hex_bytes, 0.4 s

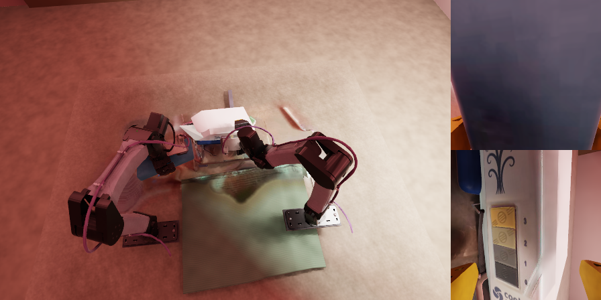R 39 880 535, -34 51 79, -6 -85 53, 84. L -243 817 388, 0 98 21, 41 19 -89, 81. Camera 948, -1 89 46, 100 2 0

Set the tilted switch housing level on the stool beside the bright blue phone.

8017F986E8027FD7FD19C8018007FA8048088055B1
